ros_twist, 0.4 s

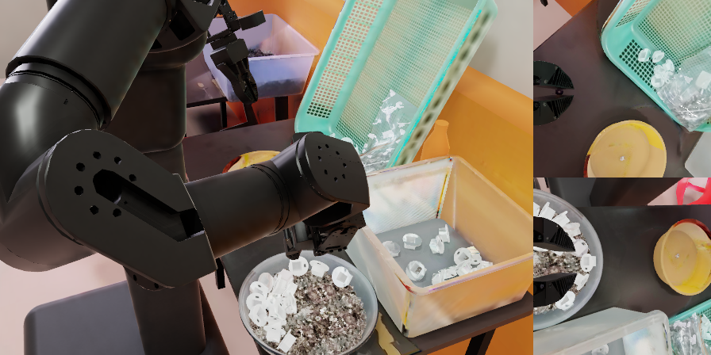R 186 -257 112, 10 49 -87, 98 -21 0, 28. L 287 261 136, 27 -39 -88, -80 -60 2, 7. Camera -104 -782 686, 31 75 -58, 92 -39 0

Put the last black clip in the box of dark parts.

right_twist: {linear: {x: 0.009, y: 0.091, z: 0.005}, angular: {x: 0.00, y: 0.01, z: 0.19}}
right_gripper: {position: 0.028}
left_twist: {linear: {x: 0.113, y: 0.249, z: 0.045}, angular: {x: 0.04, y: 0.02, z: 0.46}}
left_gripper: {position: 0.000}
